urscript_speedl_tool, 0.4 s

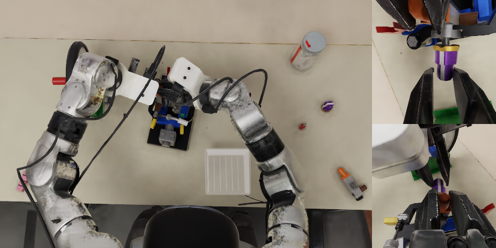R -53 804 279, -84 46 28, 35 9 93, 12. L -102 841 291, 36 92 15, -36 28 -89, 16. Camera 938, 0 97 25, 100 0 0

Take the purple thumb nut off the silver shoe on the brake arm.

speedl(in_tool([-0.011, -0.001, -0.028, 0.00, 0.04, -0.01]), a=5) # right
rq_move(255) # right
speedl(in_tool([-0.006, 0.000, -0.002, 0.00, 0.00, 0.00]), a=5) # left
rq_move(255) # left
